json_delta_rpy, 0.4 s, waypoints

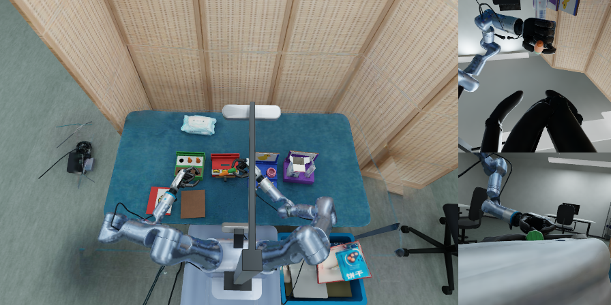R 383 25 207, -26 94 24, 96 22 15, 20, tips -6 99 111, -24 115 139, -25 80 84, -39 82 69, -57 80 62. L 350 187 190, 13 -94 33, 99 14 1, 30, tips 27 93 115, 56 117 140, 46 80 85, 53 84 62, 67 80 48. Camera -134 30 1366, 47 1 -88, 3 -100 0

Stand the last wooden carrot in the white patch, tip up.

{"right": {"position": {"x": -10.8, "y": -38.7, "z": 6.0}, "rotation": {"roll": 10.5, "pitch": 2.2, "yaw": -2.0}, "grip": 0.01, "thumb": {"thumb_x": -0.1, "thumb_y": -0.2, "thumb_z": 0.4}, "index": {"index_x": 0.0, "index_y": 0.1, "index_z": 0.0}, "ring": {"ring_x": 0.0, "ring_y": 0.0, "ring_z": -0.1}}, "left": {"position": {"x": 7.7, "y": -51.8, "z": 3.9}, "rotation": {"roll": -12.5, "pitch": 1.6, "yaw": -2.7}, "grip": 0.37, "thumb": {"thumb_x": 0.0, "thumb_y": 0.0, "thumb_z": -0.1}, "index": {"index_x": 0.1, "index_y": 0.7, "index_z": 0.2}}}
